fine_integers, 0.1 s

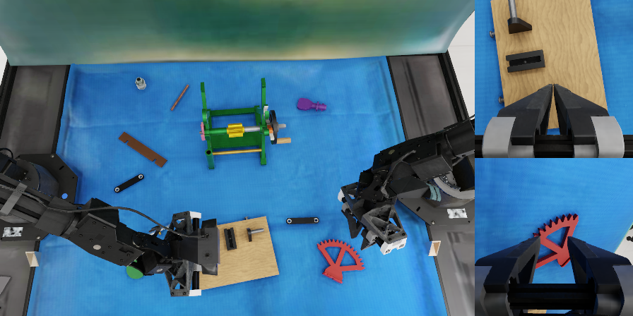R -124 -265 52, -48 -5 -88, -83 -31 47, 28. L -146 53 59, 0 -57 -82, -100 -1 0, 0. Camera -207 3 771, 36 -1 -93, -3 -100 0
-12366,-26505,5249,22402,-16128,-5322,2808,-14634,5269,5863,18807,-18698,5919,0

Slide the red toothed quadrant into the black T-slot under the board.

-12777,-25562,5410,24818,-14611,-5011,2812,-14638,5268,5864,18802,-18701,5918,0
